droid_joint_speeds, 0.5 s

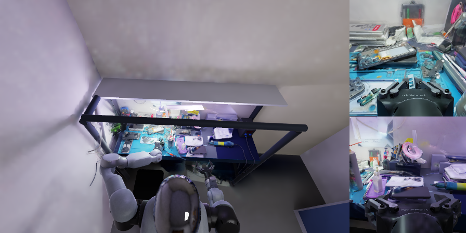R joints -106 73 31 127 12 -14 -1, 416 -219 109, 95 14 -29, 15 -99 0, 102. L joints 6 -50 73 -87 -94 -10 -47, 664 154 9, 86 -3 -51, -4 -100 0, 14. Camera -64 15 1239, 64 1 -77, 4 -100 2

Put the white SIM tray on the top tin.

[0.00, 0.00, 0.00, 0.00, 0.00, 0.00, 0.00, 0.00, -0.04, 0.03, -0.01, -0.06, -0.01, 0.03, -0.02, 0.91]
